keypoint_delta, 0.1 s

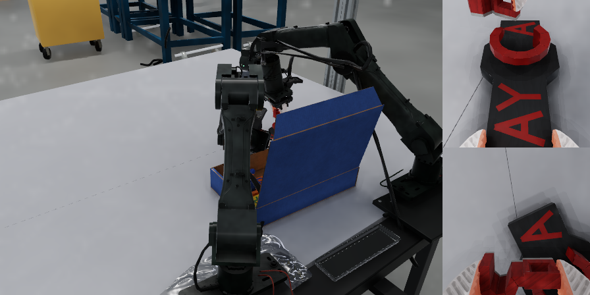R 183 566 1171, 22 97 12, 44 1 -90, 44. L 131 608 1071, 56 42 72, 79 1 -61, 39. Camera 625, 0 51 86, 100 0 0

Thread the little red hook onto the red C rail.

R501514499509500488498498506 L500500500492500506508500493
